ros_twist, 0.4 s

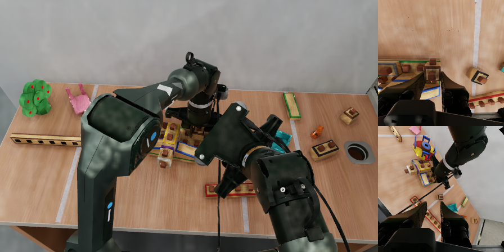R 200 -107 202, 62 14 -77, 69 -57 45, 27. L 343 -30 45, 1 0 -100, -15 -99 0, 31. Camera -112 -31 712, 58 3 -81, 6 -100 0

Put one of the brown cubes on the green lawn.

right_twist: {linear: {x: 0.009, y: -0.017, z: 0.013}, angular: {x: -0.05, y: -0.07, z: -0.02}}
right_gripper: {position: 0.028}
left_twist: {linear: {x: 0.012, y: -0.004, z: 0.019}, angular: {x: -0.03, y: -0.07, z: 0.00}}
left_gripper: {position: 0.000}
